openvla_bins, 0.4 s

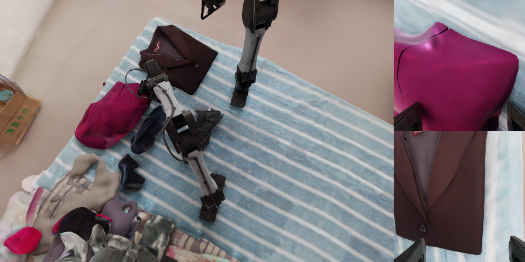R 45 -536 837, -49 35 80, 46 -67 58, 69. L -247 -177 906, -56 8 82, 80 29 52, 69. Camera 1073, 0 -21 -98

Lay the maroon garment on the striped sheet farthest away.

128 128 128 128 128 128 181 131 127 124 129 128 128 181
